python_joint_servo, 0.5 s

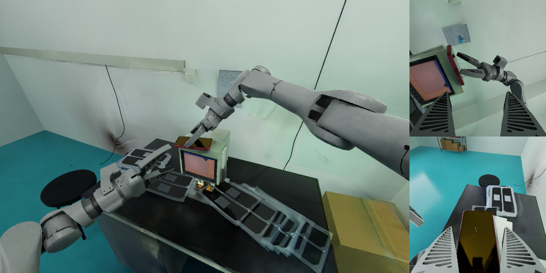R joints 9 -16 -68 -52 26 -35 65, 534 87 364, 11 65 -75, 99 -16 0, 107. L joints 80 3 -35 -108 -78 78 -28, 358 149 383, 66 -73 15, -30 -8 95, 119. Base. Camera -111 27 751, 86 -1 -51, 0 -100 1
right.servo_j([0.152, -0.282, -1.195, -0.909, 0.461, -0.618, 1.137])
right.gripper.move(0.107)
left.servo_j([1.398, 0.061, -0.618, -1.888, -1.355, 1.359, -0.482])
left.gripper.move(0.119)
base.move(0.000, 0.000, 0.000)

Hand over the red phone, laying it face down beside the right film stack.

right.servo_j([0.143, -0.266, -1.198, -0.890, 0.461, -0.605, 1.130])
right.gripper.move(0.106)
